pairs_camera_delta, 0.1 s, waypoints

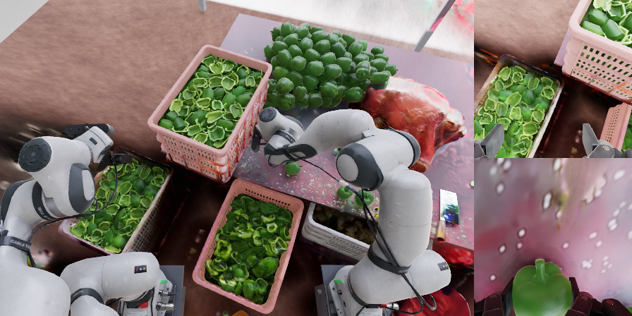R 196 -20 1338, 24 40 89, 17 -92 36, 61. L -395 9 908, 3 4 100, 100 -3 -3, 89. Camera 1186, -1 -48 -88

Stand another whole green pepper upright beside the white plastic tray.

R: position x=+1 y=+1 z=-2 rotation rx=-0.4 ry=-0.2 rz=+0.0 grip=-39
